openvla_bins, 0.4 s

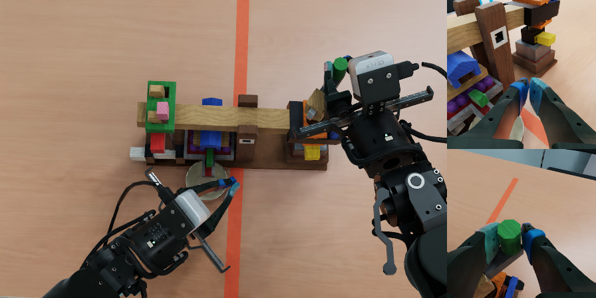R 141 -100 773, -27 -76 59, 96 -29 7, 17. L 10 51 855, 76 -56 33, 62 78 -13, 0. Camera 914, 0 -29 -96

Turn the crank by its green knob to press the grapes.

103 134 126 128 128 129 38 128 128 128 128 128 128 0
